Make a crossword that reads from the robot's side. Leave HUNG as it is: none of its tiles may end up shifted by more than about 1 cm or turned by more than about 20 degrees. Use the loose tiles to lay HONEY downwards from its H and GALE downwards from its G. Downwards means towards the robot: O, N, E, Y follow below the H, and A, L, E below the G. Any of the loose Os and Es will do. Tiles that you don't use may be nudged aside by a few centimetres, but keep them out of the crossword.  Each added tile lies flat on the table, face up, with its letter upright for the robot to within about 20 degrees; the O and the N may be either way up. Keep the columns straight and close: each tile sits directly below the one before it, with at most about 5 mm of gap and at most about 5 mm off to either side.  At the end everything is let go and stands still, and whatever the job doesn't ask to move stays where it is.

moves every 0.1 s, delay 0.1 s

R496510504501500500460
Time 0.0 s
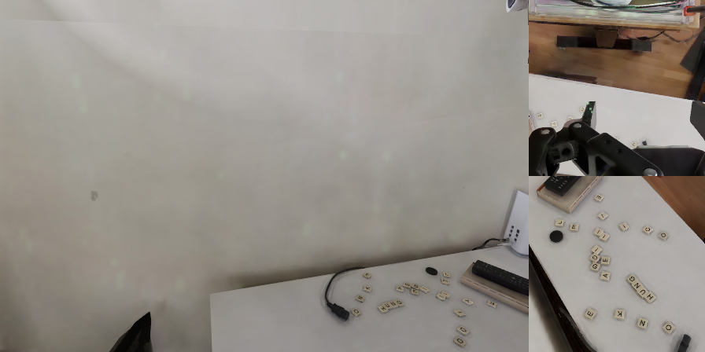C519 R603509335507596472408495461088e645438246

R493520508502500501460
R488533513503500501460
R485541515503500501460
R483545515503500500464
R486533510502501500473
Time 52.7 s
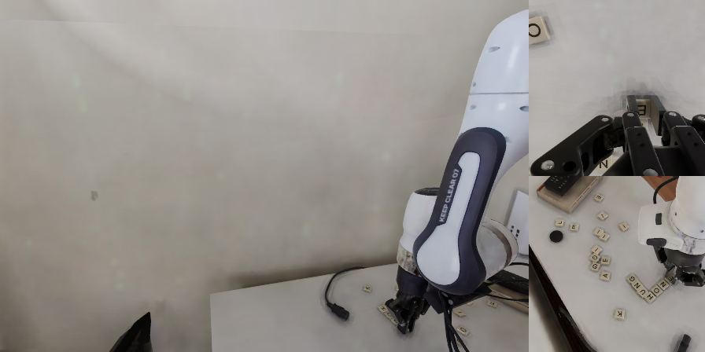C519 R586638368500600501407500463018e604471332

R500499501500500500521
R500498501500500500520
R500498500500500500512
R500491499
R501485497
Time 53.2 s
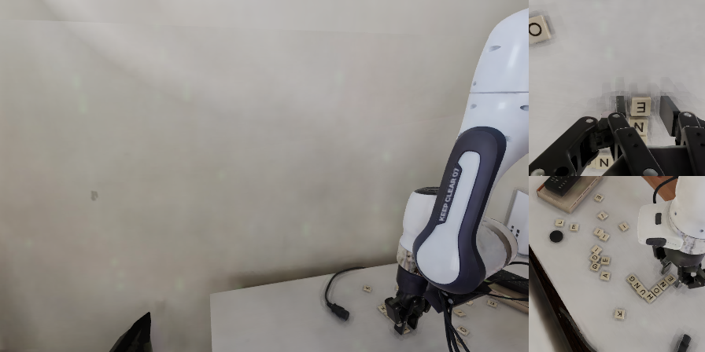C519 R586638368500600501407500463038e605470331

R507482500500492500500
R512480503500483501500
R523485508499476501500
R533491512499473501500
R539496515499471501500
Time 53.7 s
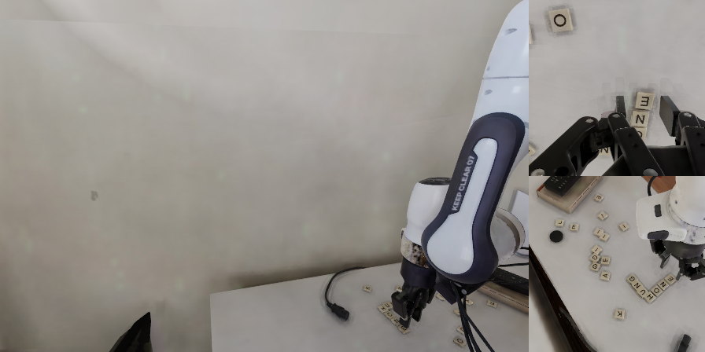C519 R591632369501600500415501447038e610466330

R539499516499471501500
R536500516500470502500
R533500517500470502500
R531500518500470502500
R530501520500470502500
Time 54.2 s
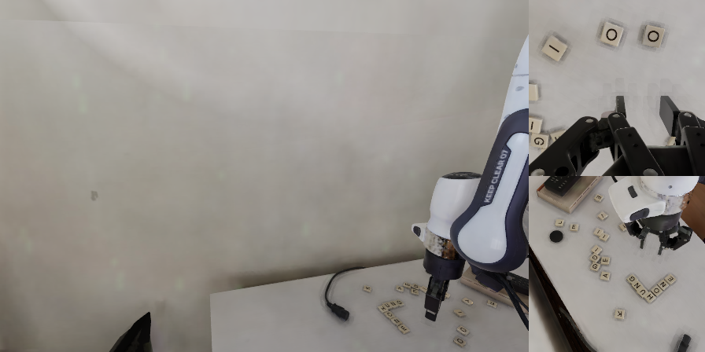C519 R607632374502600500438501421038e622465333

R530501522500469502500
R530501523500469502500
R530502524500469503500
R530503524500470503500
R530504524500470503500
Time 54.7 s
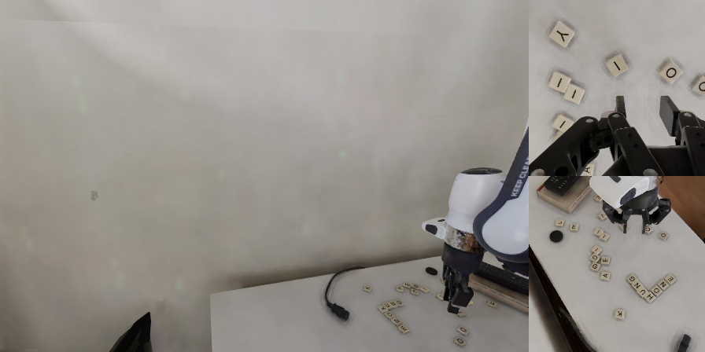C519 R622631380502600500470500405038e634465334

R530506525500470503500
R529507525500469503500
R528508526500469503500
R525510525500470504500
R521510524500471504500
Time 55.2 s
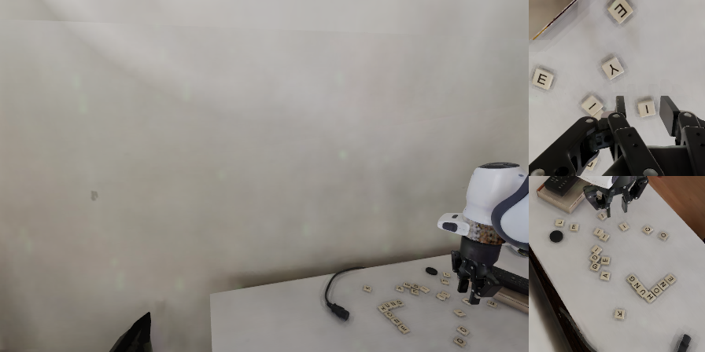C519 R636629385503600499506499400038e646466334

R511511520501478504500
R505512517501478504500
R500514515501475504500
R497517514500472504500
R497519514500471504500
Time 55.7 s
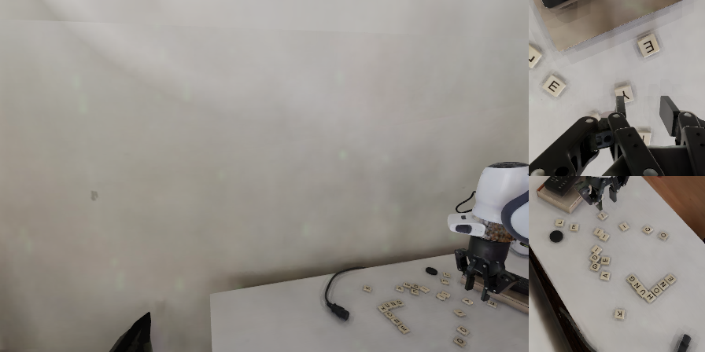C519 R643631388503600498537497407038e653469334

R495520514501479504500
R494521513501487505500
R492518512501492505500
R491516512502495505500
R491515512502496504500
